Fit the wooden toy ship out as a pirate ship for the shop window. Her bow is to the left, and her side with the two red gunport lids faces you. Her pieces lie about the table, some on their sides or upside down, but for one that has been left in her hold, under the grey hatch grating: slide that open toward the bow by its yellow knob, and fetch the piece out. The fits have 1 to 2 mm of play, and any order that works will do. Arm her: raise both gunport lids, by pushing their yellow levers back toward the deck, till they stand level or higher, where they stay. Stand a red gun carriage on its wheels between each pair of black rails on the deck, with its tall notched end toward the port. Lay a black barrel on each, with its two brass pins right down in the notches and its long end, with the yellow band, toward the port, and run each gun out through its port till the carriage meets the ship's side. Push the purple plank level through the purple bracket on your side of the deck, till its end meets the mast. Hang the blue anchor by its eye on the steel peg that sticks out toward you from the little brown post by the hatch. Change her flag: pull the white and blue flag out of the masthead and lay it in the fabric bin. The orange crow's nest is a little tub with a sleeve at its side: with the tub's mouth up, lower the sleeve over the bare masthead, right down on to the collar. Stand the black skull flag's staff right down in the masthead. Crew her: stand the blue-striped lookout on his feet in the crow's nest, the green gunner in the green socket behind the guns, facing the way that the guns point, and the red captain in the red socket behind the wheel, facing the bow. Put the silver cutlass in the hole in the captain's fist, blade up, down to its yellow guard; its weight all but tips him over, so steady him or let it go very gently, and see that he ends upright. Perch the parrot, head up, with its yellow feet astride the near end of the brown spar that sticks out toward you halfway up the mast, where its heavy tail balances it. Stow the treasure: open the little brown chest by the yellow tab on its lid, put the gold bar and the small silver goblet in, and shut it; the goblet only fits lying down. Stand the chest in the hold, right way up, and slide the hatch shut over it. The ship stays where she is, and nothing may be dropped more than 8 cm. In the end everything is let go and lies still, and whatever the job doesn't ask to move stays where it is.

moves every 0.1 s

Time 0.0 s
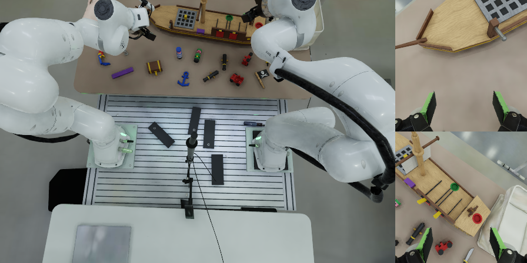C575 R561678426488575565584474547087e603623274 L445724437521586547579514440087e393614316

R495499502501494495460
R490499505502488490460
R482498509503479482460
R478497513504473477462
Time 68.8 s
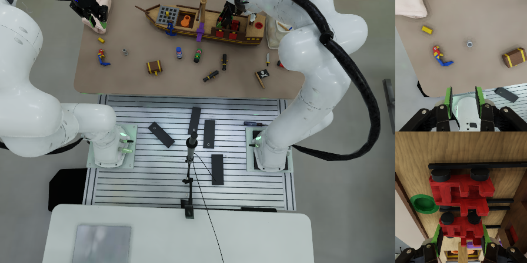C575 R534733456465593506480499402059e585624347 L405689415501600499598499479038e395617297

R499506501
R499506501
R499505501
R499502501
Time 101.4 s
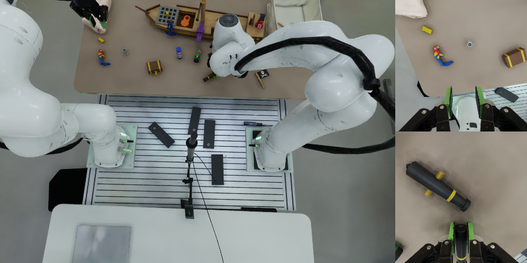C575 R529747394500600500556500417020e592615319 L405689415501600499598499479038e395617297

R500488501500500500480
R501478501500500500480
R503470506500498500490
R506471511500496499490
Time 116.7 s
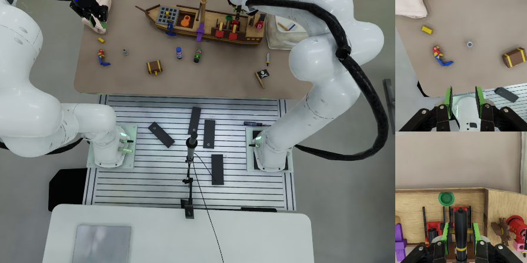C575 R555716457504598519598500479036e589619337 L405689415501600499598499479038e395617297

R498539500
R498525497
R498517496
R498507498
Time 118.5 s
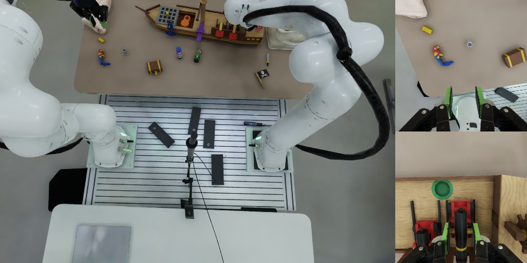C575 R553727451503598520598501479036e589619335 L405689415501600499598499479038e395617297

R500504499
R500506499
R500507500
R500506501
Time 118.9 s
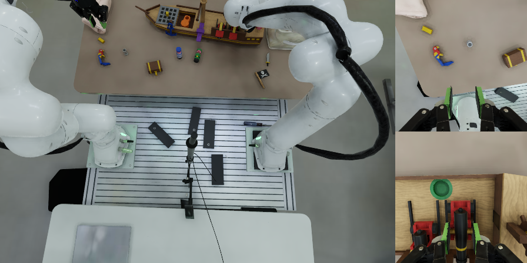C575 R553729450503598520598501479036e588619336 L405689415501600499598499479038e395617297

R500506501
R500504501
R500503500
R500503500
R500503500
R500503500
R500503500
R500503500
R500503500
R500503500
R500503500
R500503500
R500503500
R500503500
R499503495
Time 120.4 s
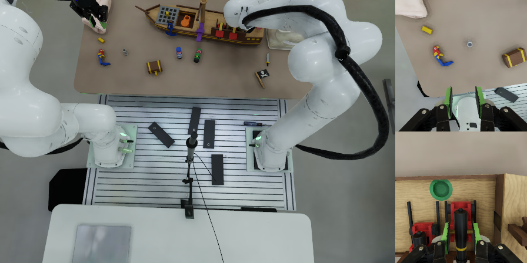C575 R553730450503598520598501479036e588619336 L405689415501600499598499479038e395617297

R498502490
R497502484
R497503482
R498502485
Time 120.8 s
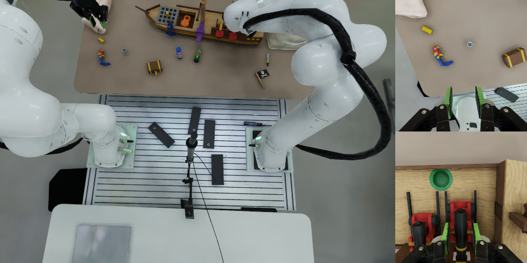C575 R552730446503598521598501479036e589618333 L405689415501600499598499479038e395617297

R499502488
R499502489
R500502493
R499502494
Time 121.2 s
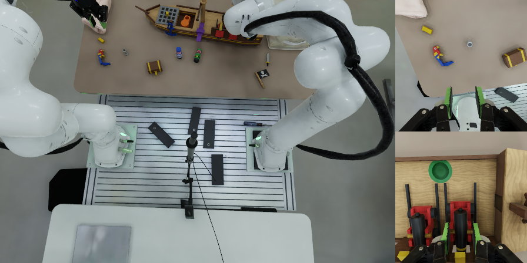C575 R551730443503598521598501479036e590618331 L405689415501600499598499479038e395617297

R499502493
R499502490
R499502490
R500502494
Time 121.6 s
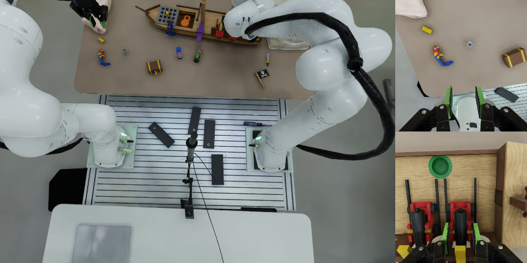C575 R551730441503598521598501479036e591617330 L405689415501600499598499479038e395617297

R500502495
R500502495
R500502495
R500502495
R500502495
R500502495
R500502495
R500502495
R500502495
R500502495
R500502495
R500502495
R500502495499499499516
R500502495499499499516
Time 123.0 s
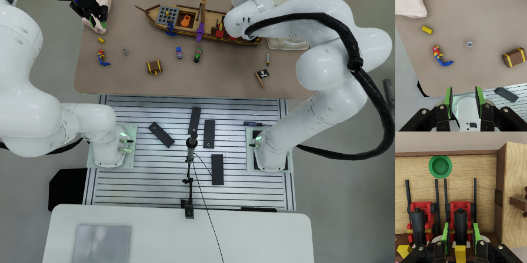C575 R551730441504598521598501479039e591617329 L405689415501600499598499479038e395617297

R500502495499500500516
R499502497500500500510
R500489497
R500477496
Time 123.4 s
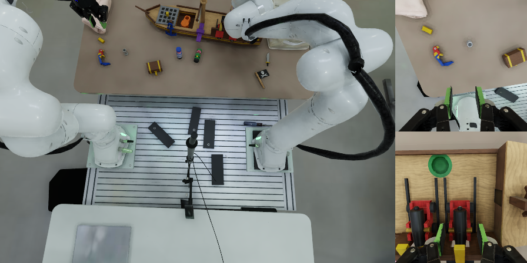C575 R551729440504598521598501479052e592617328 L405689415501600499598499479038e395617297

R496463492
R492459492
R479473488501501500500
R469485486503502499500
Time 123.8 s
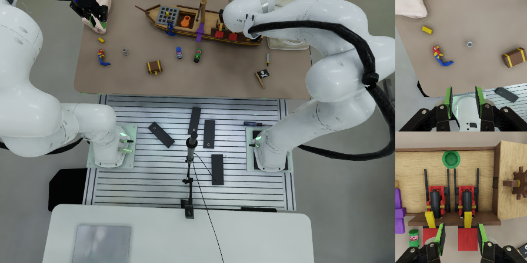C575 R544716434504598521598501479052e595615321 L405689415501600499598499479038e395617297

R455497479505502498500
R448498474506503498500
R445505472507503499500
R447511473507503499500
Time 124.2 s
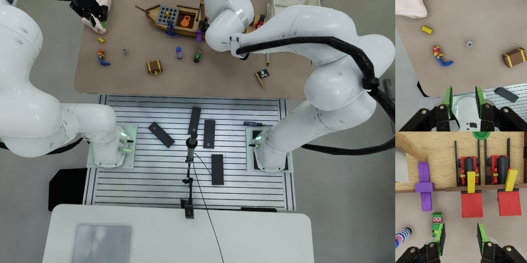C575 R522718422507596528597500475052e591615320 L405689415501600499598499479038e395617297

R451520478506502499500
R455523481505502499500
R470525492504502499500
R481526499503501500500
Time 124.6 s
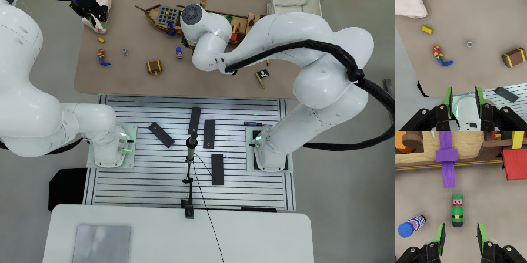C575 R507727413510594532596499473052e584617324 L405689415501600499598499479038e395617297

R493521507
R497517507
R500506506
R500500505
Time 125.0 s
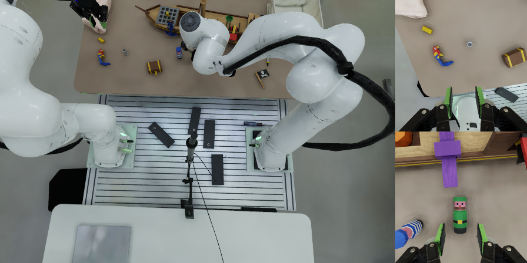C575 R506735414510594533596500473052e581618327 L405689415501600499598499479038e395617297

R499496504
R499497504
R500497504
R500497504
R500498503
R499499502
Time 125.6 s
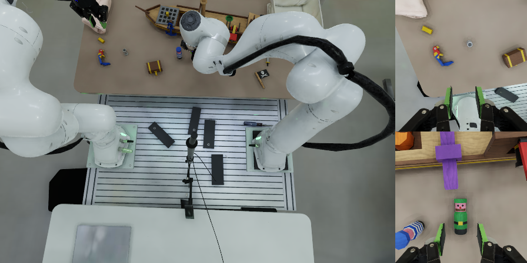C575 R506734415509594534596500473052e581618327 L405689415501600499598499479038e395617297

hold
hold
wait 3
R501509503501501499500
R502517506
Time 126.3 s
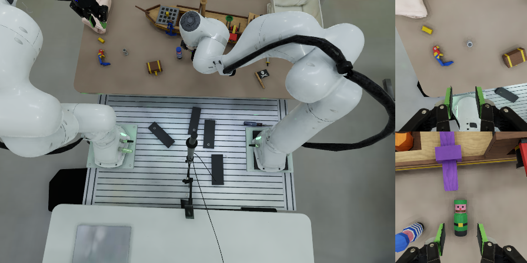C575 R506735415510593534596500473052e581618328 L405689415501600499598499479038e395617297

R501522507
R500519506
R501515504
R500514503
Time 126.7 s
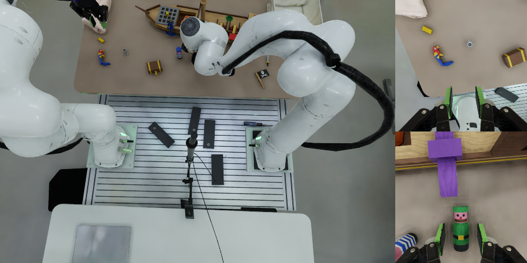C575 R506744418510593534596499472052e577621333 L405689415501600499598499479038e395617297

R501510503
R500506502
R500502501
hold
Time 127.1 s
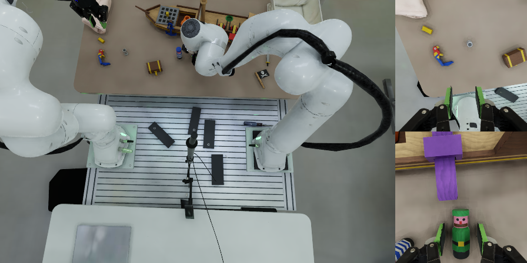C575 R507746419510593534596500472052e576621334 L405689415501600499598499479038e395617297

hold
hold
hold
R500500500500501500460
R500500500500501500460
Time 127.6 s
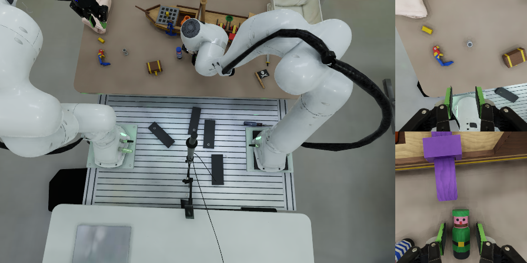C575 R507746419510593535596500472044e576621334 L405689415501600499598499479038e395617297

R500500500500500500460
R500500500500500500461
R500500499500500500471
R500500499500500500474
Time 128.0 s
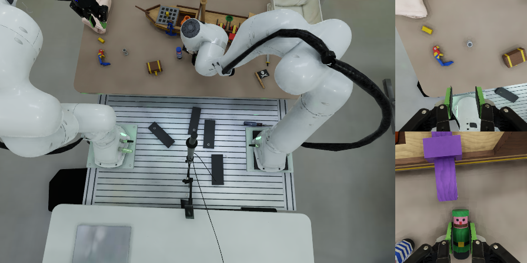C575 R507746419510593535596500472027e576621334 L405689415501600499598499479038e395617297

R500489499500501500474
R500479499500501500474
R494472497499506501490
R489476495498511502490
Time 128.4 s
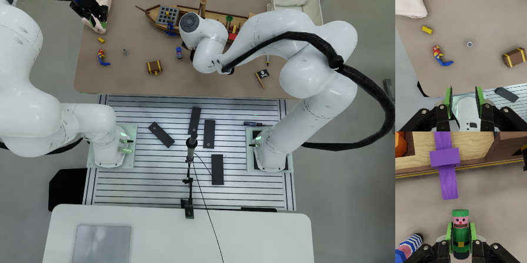C575 R506739419511593534595501468027e578620331 L405689415501600499598499479038e395617297

R481478492496522502490
R479476491495530503490
R491482489495533502490
R507492489497534501490
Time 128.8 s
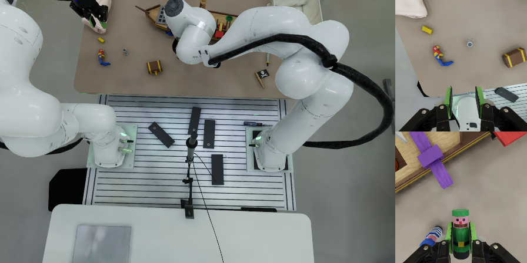C575 R500730414520596521570501428027e575621332 L405689415501600499598499479038e395617297

R519500489498533499490
R518499487498533499490
R519503487499533498490
R520509488500533497490
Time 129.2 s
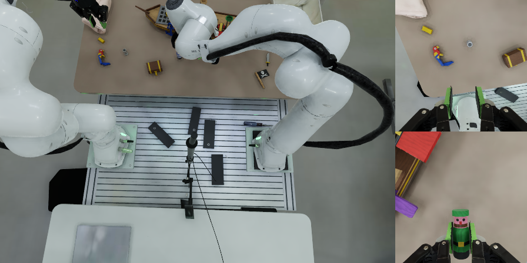C575 R509731409530595507526499404027e575621332 L405689415501600499598499479038e395617297

R517515489501528497490
R513516491501523497490
R508518494501515498490
R505519496500509498490
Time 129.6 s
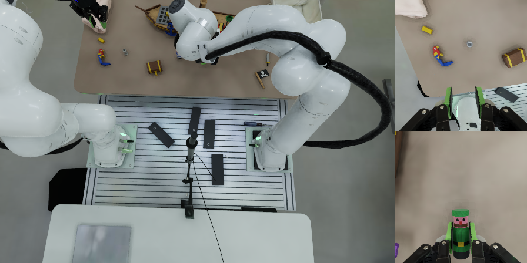C575 R514738406535594499497500400027e573622334 L405689415501600499598499479038e395617297

R501519498500504500490
R500517500
R499509500
R500503499
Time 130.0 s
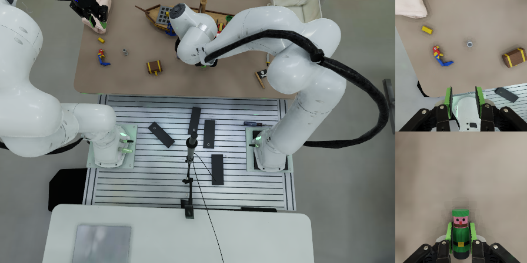C575 R514744406535594498495500400026e571624336 L405689415501600499598499479038e395617297

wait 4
R500502500
R500504500
R500507501
R499508501
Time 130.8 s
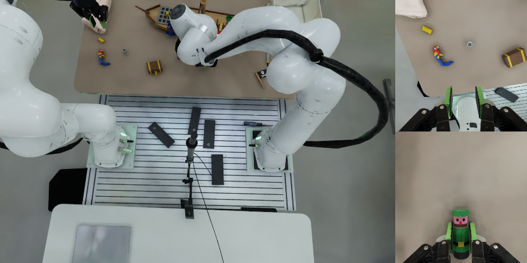C575 R514746405535594498495500400026e571624336 L405689415501600499598499479038e395617297

R500505501
hold
hold
hold
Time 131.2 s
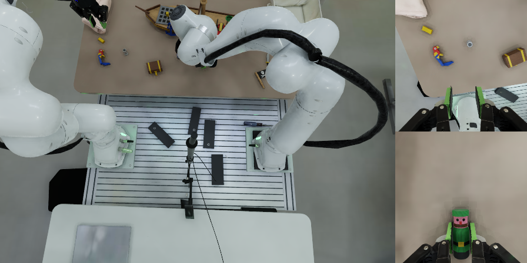C575 R514746406535594498495500400026e571624337 L405689415501600499598499479038e395617297

R500500500500500499525
R500500500500500499525
R500500501500500499525
R499500501500500500517
